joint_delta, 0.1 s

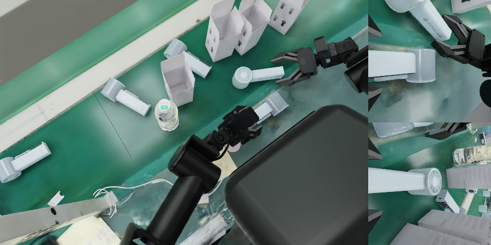R joints 11 -35 -2 -51 -13 -37 70, 288 -361 25, 40 79 -47, 89 -45 0, 67. L joints -12 15 -69 -91 0 23 -25, 210 -195 31, 0 -82 -57, -100 0 0, 67. Camera 173 91 950, 16 -11 -98, -58 -82 0

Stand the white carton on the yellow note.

R527487490463485517500501 L501517502463502525497501
